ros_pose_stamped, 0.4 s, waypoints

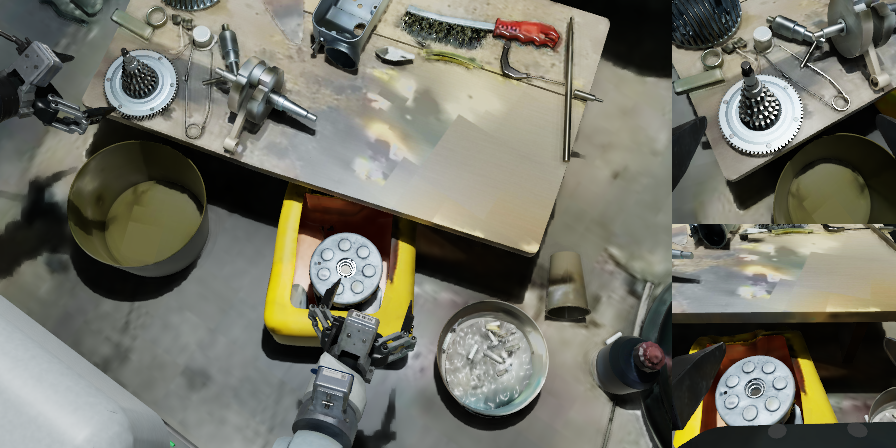R 371 -193 333, 84 23 -48, 29 -96 5, 101. L 377 298 386, 70 -18 -70, -25 -97 0, 101. Camera 155 -278 1476, 22 16 -96, 58 -82 0
right_pose: {position: {x: 0.3712, y: -0.1934, z: 0.3330}, orientation: {x: -0.850, y: -0.138, z: -0.505, w: 0.053}}
right_gripper: {position: 0.1014}
left_pose: {position: {x: 0.3767, y: 0.2981, z: 0.3856}, orientation: {x: 0.913, y: -0.116, z: 0.387, w: 0.049}}
left_gripper: {position: 0.1014}

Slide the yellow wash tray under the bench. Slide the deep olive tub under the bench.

right_pose: {position: {x: 0.3172, y: -0.1723, z: 0.2456}, orientation: {x: -0.897, y: -0.206, z: -0.385, w: 0.068}}
left_pose: {position: {x: 0.2656, y: 0.2725, z: 0.2914}, orientation: {x: 0.931, y: -0.111, z: 0.346, w: 0.040}}
